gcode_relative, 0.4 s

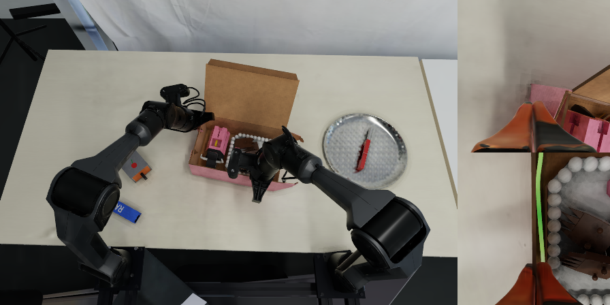R 233 -69 86, 0 16 -99, 98 -19 -4, 3. L 407 111 86, 36 -26 -90, 5 -96 29, 0. Camera -5 -2 885, 37 1 -93, 2 -100 0

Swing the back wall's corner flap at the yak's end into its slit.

T1 G91 G1 X0.7 Y1.9 Z-1.7 A0.0 B0.0 C0.0 S0.0
T2 G91 G1 X0.4 Y-11.7 Z2.1 A-0.3 B-0.3 C-0.3 S0.0
